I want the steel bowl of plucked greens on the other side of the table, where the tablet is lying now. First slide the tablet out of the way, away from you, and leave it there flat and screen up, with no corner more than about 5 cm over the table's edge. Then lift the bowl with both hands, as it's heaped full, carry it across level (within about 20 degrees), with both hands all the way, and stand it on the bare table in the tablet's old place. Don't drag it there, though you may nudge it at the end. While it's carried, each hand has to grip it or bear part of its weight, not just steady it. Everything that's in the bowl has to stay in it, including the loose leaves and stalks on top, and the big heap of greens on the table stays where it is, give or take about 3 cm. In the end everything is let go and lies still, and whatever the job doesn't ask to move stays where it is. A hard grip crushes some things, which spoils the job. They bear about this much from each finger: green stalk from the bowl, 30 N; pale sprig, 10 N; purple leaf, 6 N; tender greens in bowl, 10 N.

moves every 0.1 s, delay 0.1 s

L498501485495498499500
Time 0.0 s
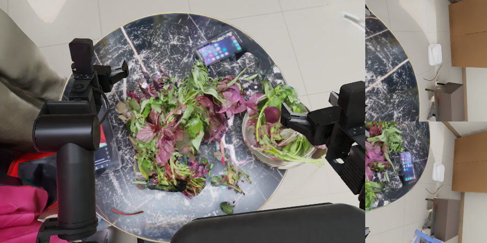C574 R568658308482557580597499523107e592654195 L445689348503556583600501496107e447656219

L496502470491497499500
L497499479495498499500
L498502478494498499500e490500490
L497505469491496499500e490500489
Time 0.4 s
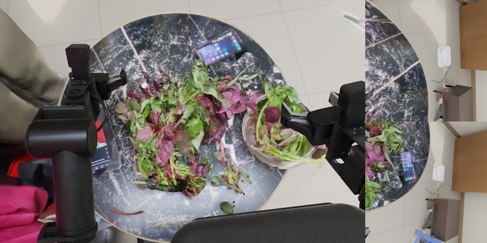C574 R568658308482557580597499523107e592654195 L444690340501564577600498500107e447657217

L492504466490496500500
L494505465490496499500
L495505465490496499500
L496507464490496498500
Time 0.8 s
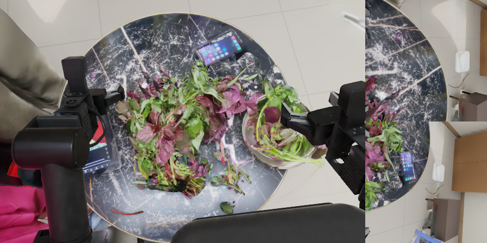C574 R568658308482557580597499523107e592654195 L442692325498575567600498506107e446657213

L496507465490496498500e501501491
L495509465490496498500e494500491
L491509466490496499500
L491511465489496499500
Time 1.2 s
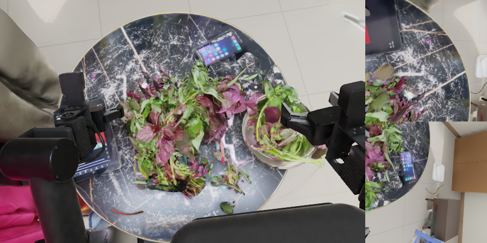C574 R568658308482557580597499523107e592654195 L443695311498583555599495511107e446657209

L488514462488495500500
L488516462488495500500
L491517464488496499500
L492517465488496499500e488496486
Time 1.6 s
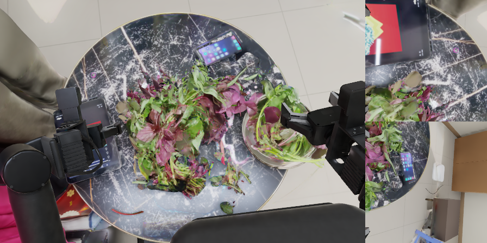C574 R568658308482557580597499523107e592654195 L441699297497591541598495518107e439656204

L492517465489496499500
L494519464489496499500
L495519465488496499500
L496520466488496499500e478490483
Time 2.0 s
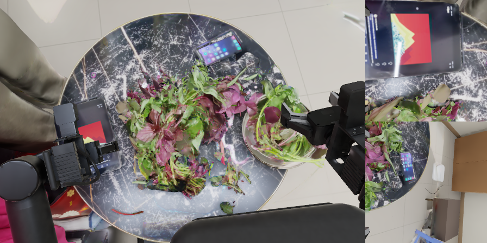C574 R568658308482557580597499523107e592654195 L439705283497596527597496524107e437655199

L496521467489496499500e472487481
L494523464488497500500
L496524466488497499500
L497523472491497499500e484490490
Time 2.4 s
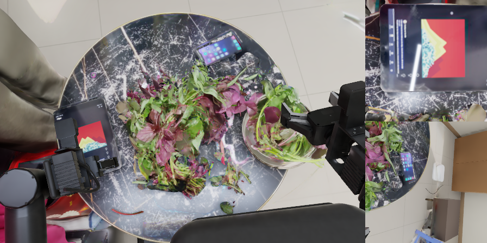C574 R568658308482557580597499523107e592654195 L438713270498599511595498530107e430651193

L498520478493498499500e481488491
L496517480494499501500
L498514485496499500500
L500511488497499499500e486491497
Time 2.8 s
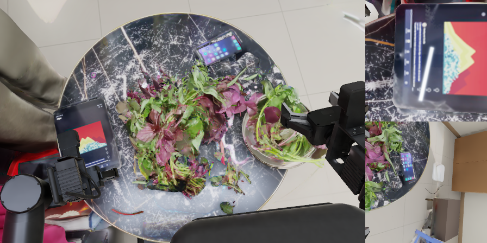C574 R568658308482557580597499523107e592654195 L437721262499600502594500533107e426648190

L500507492e483489499
L497506493
L500507495
L500507495
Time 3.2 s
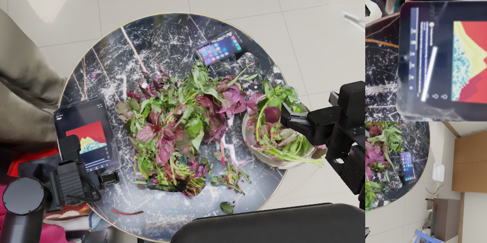C574 R568658308482557580597499523107e592654195 L437724260500600501594500534107e422646189

L501507495e495496498
L501507495e495496498
L499507494
L500505496
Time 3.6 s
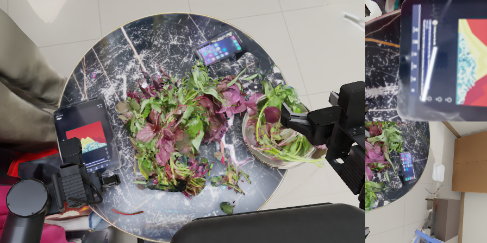C574 R568658308482557580597499523107e592654195 L437726258500600501594499534107e421645188

L500502497
L500501498
hold
hold
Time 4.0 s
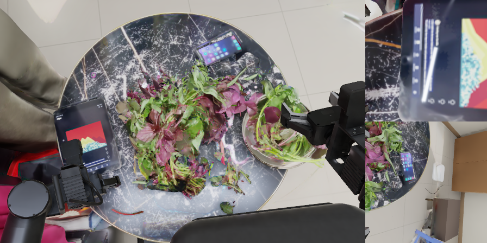C574 R568658308482557580597499523107e592654195 L437727258500600500594500534107e421645188

hold
L498503501
L497505502500501500500
L496505503
L497503503
L497503503500501501500
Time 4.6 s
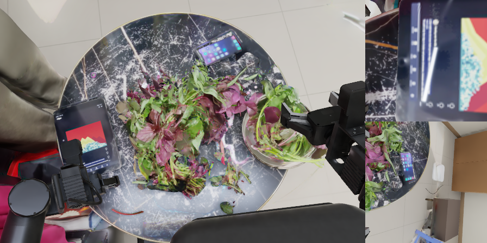C574 R568658308482557580597499523107e592654195 L436729258500600500594499533107e421645189

L496504503
L496505503500502500500
L497503502
L498504501
